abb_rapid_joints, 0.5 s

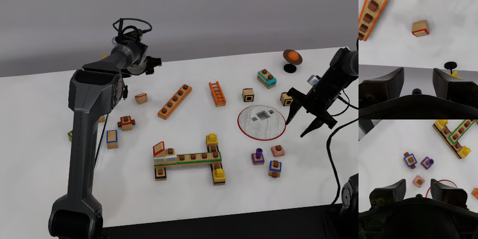R joints -9 100 -54 29 57 20, 279 -250 149, -4 39 -92, 70 66 25, 44. L joints -19 134 -104 20 32 -35, 563 161 138, 57 -4 -82, -2 100 -7, 43. Camera -489 151 1047, 68 -7 -73, -11 -99 0
T_ROB_R: MoveAbsJ [-9.2,100.3,-53.6,28.8,56.6,20.0], vmax, fine, tool0;
T_ROB_R: g_MoveTo 43.7;
T_ROB_L: MoveAbsJ [-19.3,133.8,-103.6,19.7,31.9,-35.0], vmax, fine, tool0;
T_ROB_L: g_MoveTo 43.3;

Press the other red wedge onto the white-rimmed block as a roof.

T_ROB_R: g_MoveTo 43.9;
T_ROB_L: MoveAbsJ [-23.7,145.9,-116.8,30.3,45.2,-57.8], vmax, fine, tool0;
T_ROB_L: g_MoveTo 44.1;
